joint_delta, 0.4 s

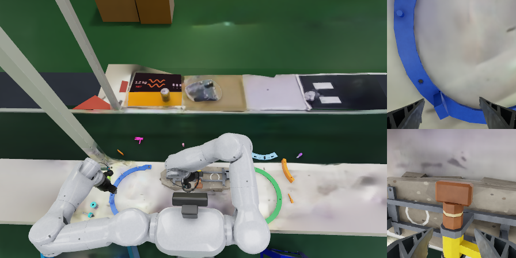R joints 21 -96 -39 -101 14 4 67, 300 0 135, 11 -32 -94, 0 95 -32, 37. L joints -6 10 30 -101 -36 58 -53, 228 451 103, -8 -13 -99, -41 -90 15, 52. Camera -124 -32 1317, 53 4 -85, 3 -100 -2

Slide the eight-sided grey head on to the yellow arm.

R500500500500500500500501 L571522440509469498537501
